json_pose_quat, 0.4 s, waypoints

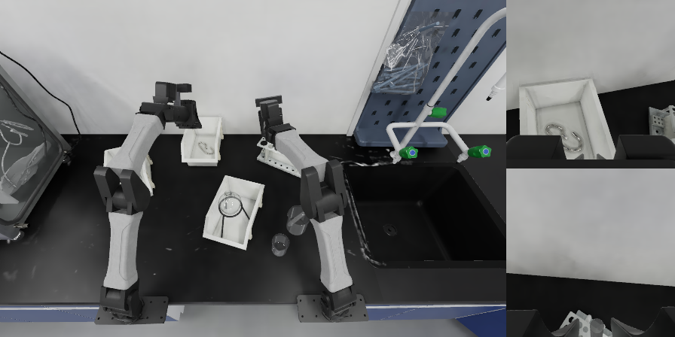R 612 -145 157, 89 -5 -46, 2 -99 15, 36. L 595 148 190, 70 -37 -61, -30 -93 22, 14. Camera -112 -64 812, 62 0 -78, -1 -100 0
{"right": {"position": [0.612, -0.145, 0.157], "rotation": [0.059, 0.853, 0.048, 0.516], "gripper": 0.036}, "left": {"position": [0.595, 0.148, 0.190], "rotation": [0.167, 0.892, -0.092, 0.410], "gripper": 0.014}}

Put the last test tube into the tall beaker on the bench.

{"right": {"position": [0.612, -0.145, 0.156], "gripper": 0.000}, "left": {"rotation": [0.167, 0.892, -0.092, 0.409], "gripper": 0.015}}
